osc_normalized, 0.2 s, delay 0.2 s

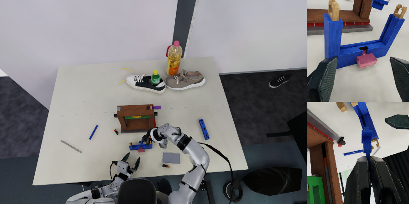R 298 -6 144, 2 65 -76, -92 30 24, 4. L 232 49 62, 87 -46 -18, -43 -88 19, 59. Camera 36 -40 1035, 47 -3 -88, -5 -100 1

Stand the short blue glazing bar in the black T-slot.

[-0.011, 0.022, -0.057, -0.082, -0.103, 0.173, 1.00, 0.000, 0.000, 0.000, 0.000, 0.000, 0.000, -0.46]
